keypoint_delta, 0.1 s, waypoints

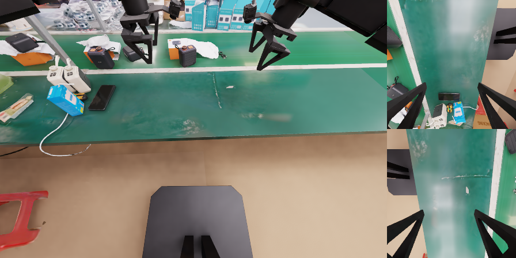R 203 225 397, -24 97 -1, 0 1 100, 99. L -128 205 396, 7 100 0, 1 -1 -100, 99. Base. Camera 425, 0 87 50, 100 0 0

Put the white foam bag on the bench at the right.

R502500499496500502496499502 L499500500500501504502501495 B519503500
